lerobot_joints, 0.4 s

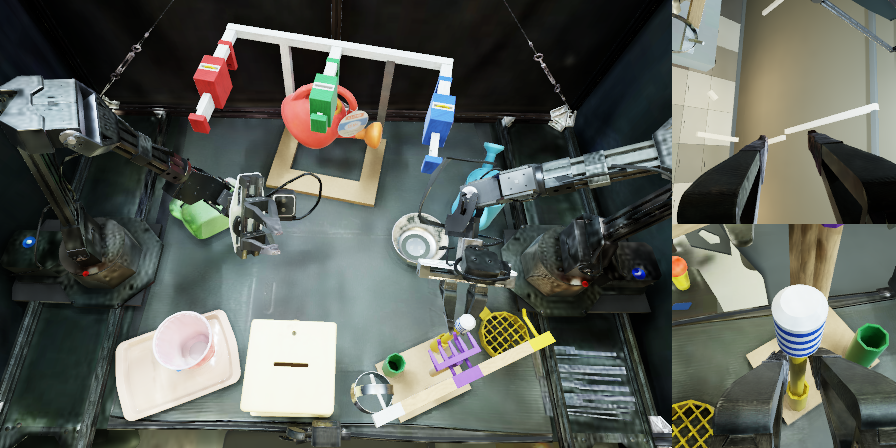R joints -7 -12 47 65 73 -120, -161 -211 161, -86 9 -50, 12 99 -4, 12. L joints 21 14 50 -123 102 35, -49 90 247, -63 -65 43, 63 -10 77, 27. Camera -317 -1 840, 45 -1 -89, 2 -100 2
{"right_j1.pos": -6.5, "right_j2.pos": -11.9, "right_j3.pos": 47.2, "right_j4.pos": 65.4, "right_j5.pos": 72.6, "right_j6.pos": -120.1, "right_grip.pos": 19, "left_j1.pos": 21.3, "left_j2.pos": 14.3, "left_j3.pos": 49.9, "left_j4.pos": -123.2, "left_j5.pos": 101.6, "left_j6.pos": 35.0, "left_grip.pos": 44}

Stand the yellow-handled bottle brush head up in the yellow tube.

{"right_j1.pos": -6.5, "right_j2.pos": -6.6, "right_j3.pos": 50.3, "right_j4.pos": 68.0, "right_j5.pos": 69.3, "right_j6.pos": -128.1, "right_grip.pos": 0, "left_j1.pos": 21.3, "left_j2.pos": 14.3, "left_j3.pos": 49.9, "left_j4.pos": -123.2, "left_j5.pos": 101.6, "left_j6.pos": 35.0, "left_grip.pos": 45}
